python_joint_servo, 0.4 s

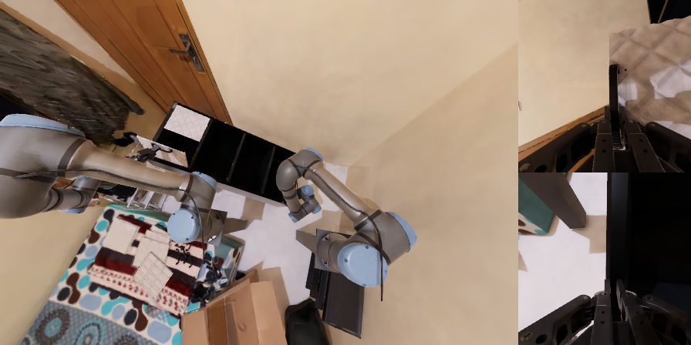R joints -48 -197 -105 43 120 -43, 253 -69 353, -21 49 -85, 97 2 -23, 11. L joints -1 -132 -98 -120 35 285, 358 702 909, 81 -57 -10, 16 39 -91, 13. Camera 71 -20 1598, 31 15 -94, 18 -98 -10
right.servo_j([-0.830, -3.442, -1.827, 0.758, 2.099, -0.753])
right.gripper.move(0.011)
left.servo_j([-0.012, -2.300, -1.712, -2.094, 0.612, 4.968])
left.gripper.move(0.013)

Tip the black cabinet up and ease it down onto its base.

right.servo_j([-0.829, -3.437, -1.830, 0.745, 2.097, -0.753])
right.gripper.move(0.010)
left.servo_j([-0.026, -2.266, -1.737, -2.092, 0.608, 4.967])
left.gripper.move(0.000)
